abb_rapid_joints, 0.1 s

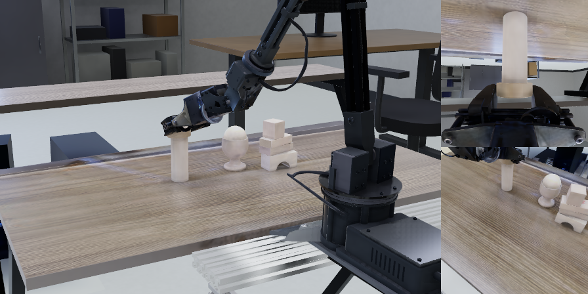R joints 13 9 47 -1 -30 1, 361 87 97, 89 20 -41, -22 98 0, 41. Camera -542 491 345, 85 -45 -28, -47 -88 0
MoveAbsJ [12.8,9.1,47.3,-1.5,-30.3,1.4], vmax, fine, tool0;
g_MoveTo 40.7;

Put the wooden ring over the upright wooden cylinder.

MoveAbsJ [13.0,12.2,48.9,-0.2,-37.9,0.6], vmax, fine, tool0;
g_MoveTo 30.1;
